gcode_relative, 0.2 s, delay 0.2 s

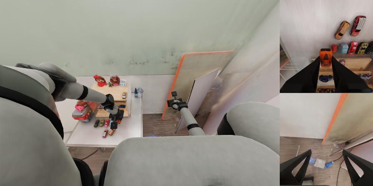R 580 -292 64, 72 -15 -68, 0 -98 22, 89. L 382 229 89, 0 1 -100, -1 100 1, 31. Base. Camera 67 61 693, 72 -1 -69, -2 -100 0

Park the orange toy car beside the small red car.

T2 G91 G1 X-4.0 Y-2.7 Z-16.6 A-0.4 B0.7 C-0.3 S25.5
